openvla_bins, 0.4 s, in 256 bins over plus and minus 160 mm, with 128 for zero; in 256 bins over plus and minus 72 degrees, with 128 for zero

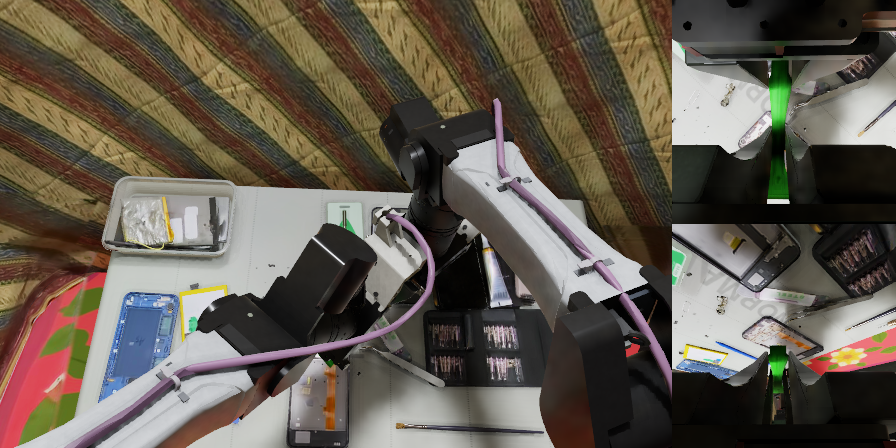R 63 84 738, -11 55 83, 68 65 -34, 19. L 21 117 723, 47 -3 88, 67 66 -33, 11. Camera 784, 1 -46 -89

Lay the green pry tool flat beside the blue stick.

128 128 128 128 128 128 103 128 129 128 128 128 129 0
